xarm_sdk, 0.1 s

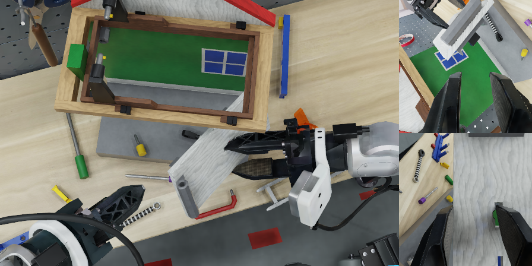R 246 -21 138, 22 95 -23, 50 10 86, 40. L 219 112 212, 43 -69 -58, -5 63 -78, 26. Camera 116 59 791, 26 -6 -96, -24 -97 0
right.set_servo_cartesian([246.0, -21.4, 138.3, 105.2, -26.9, 160.2])
right.set_gripper_position(417)
left.set_servo_cartesian([218.9, 111.5, 212.4, -126.9, 13.7, -158.2])
left.set_gripper_position(270)

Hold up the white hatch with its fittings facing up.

right.set_servo_cartesian([232.3, 1.5, 142.5, 105.0, -19.3, 168.2])
right.set_gripper_position(0)
left.set_servo_cartesian([219.3, 101.3, 218.8, -131.2, 20.2, -167.1])
left.set_gripper_position(259)
